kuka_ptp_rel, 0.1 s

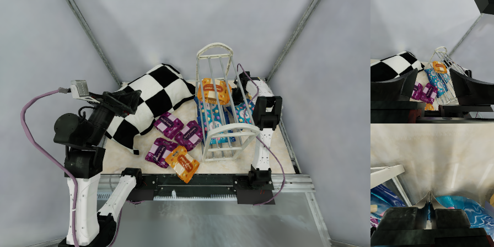R joints 0 138 116 -53 -11 7, 505 -268 16, 27 20 -94, -8 -97 -23, 4. L joints -4 38 70 -22 17 -30, 224 227 478, 92 -35 18, -40 -81 44, 90. Camera -115 17 856, 49 4 -87, 0 -100 -4

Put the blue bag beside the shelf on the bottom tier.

R: PTP_REL {A1 -0.42, A2 -0.65, A3 -1.13, A4 -1.19, A5 -0.25, A6 -0.82}
R: GRIP(3.4)
